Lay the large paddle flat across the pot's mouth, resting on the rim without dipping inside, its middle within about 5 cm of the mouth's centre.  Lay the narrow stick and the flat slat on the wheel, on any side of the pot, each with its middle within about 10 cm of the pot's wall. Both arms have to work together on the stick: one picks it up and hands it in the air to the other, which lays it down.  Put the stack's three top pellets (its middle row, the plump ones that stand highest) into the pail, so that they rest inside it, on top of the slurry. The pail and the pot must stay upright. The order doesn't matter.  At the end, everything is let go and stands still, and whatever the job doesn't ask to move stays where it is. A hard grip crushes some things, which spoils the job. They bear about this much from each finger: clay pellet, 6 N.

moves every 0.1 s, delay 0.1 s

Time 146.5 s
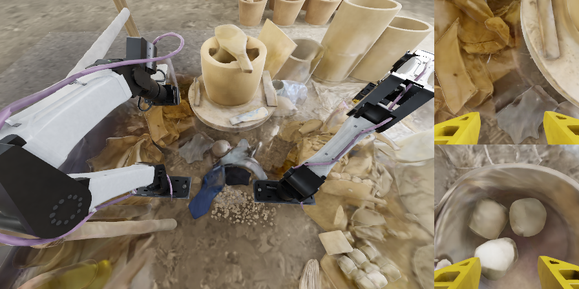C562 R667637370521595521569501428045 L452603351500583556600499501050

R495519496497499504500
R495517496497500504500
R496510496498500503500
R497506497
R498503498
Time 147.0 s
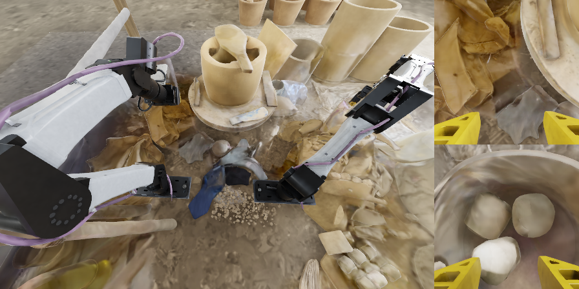C562 R666641369518596520570502429045 L452603351500583556600499501050

R499503498
R499502498
R500501499
hold
hold
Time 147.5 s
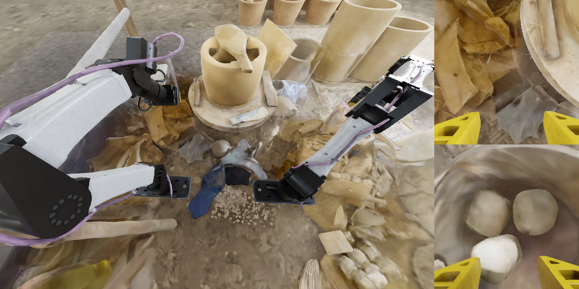C562 R666642369517597519570502429045 L452603351500583556600499501050

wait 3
R499487498
R497475496501500498500
R496461495502500497500
R495447494504501495500
R492435494507500491500
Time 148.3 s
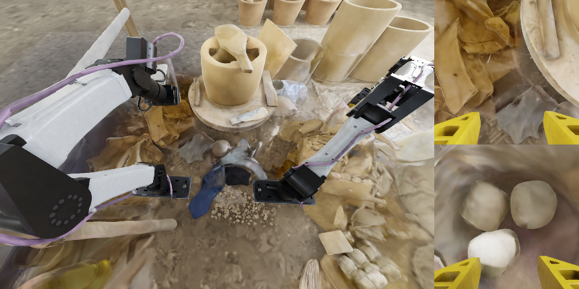C562 R664641367515597518570502428045 L452603351500583556600499501050

R491429494510501488500
R491429492511501486500
R493432494512502485500
R491440491510503486500
R488447487509504487500
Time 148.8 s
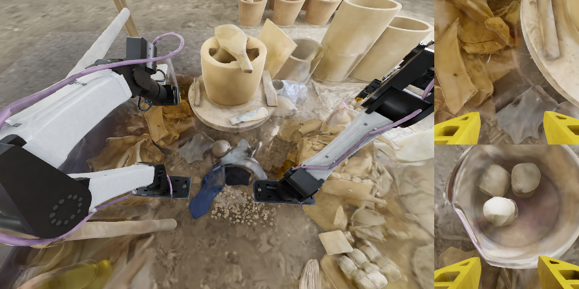C562 R657624361520595522570502428045 L452603351500583556600499501050

R487451486507504488500
R488451486507504488500
R495458493506504489500
R500467497506504491500
R503476501504503492500
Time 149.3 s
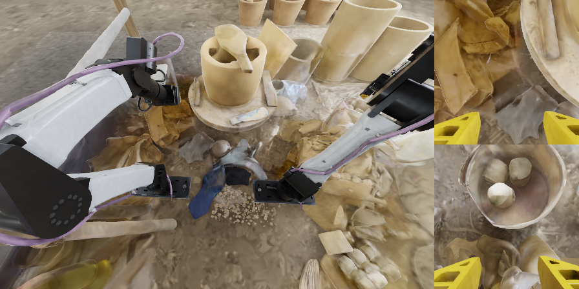C562 R651613355527593527568501427045 L452603351500583556600499501050

R502483501503502494500
R502483501503502494500
R502482500503502494500
R502482500503502494500
R502482501503502495500
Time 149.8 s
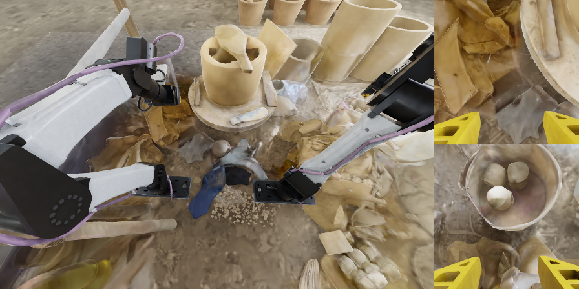C562 R651613355529592527568500426045 L452603351500583556600499501050

R502484502503501496500
R501491502
R500498502
R499502502
R499502501
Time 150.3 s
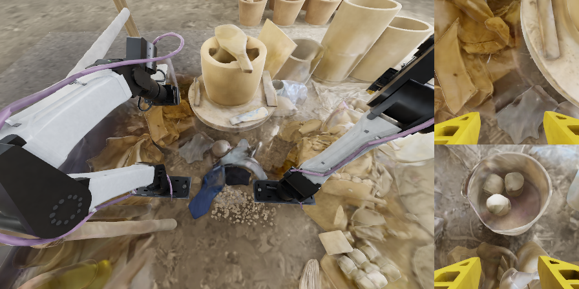C562 R652608355533590529566499425045 L452603351500583556600499501050

R499502501
R499502501
R500502501
hold
hold
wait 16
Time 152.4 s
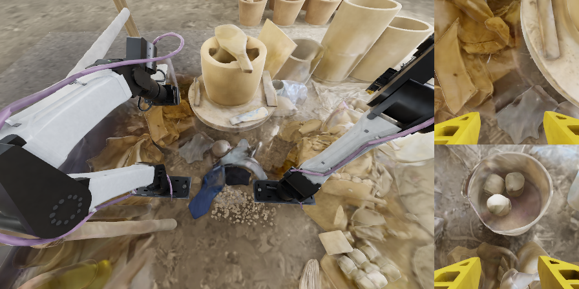C562 R652608355533590529566499425045 L452603351500583556600499501050

done
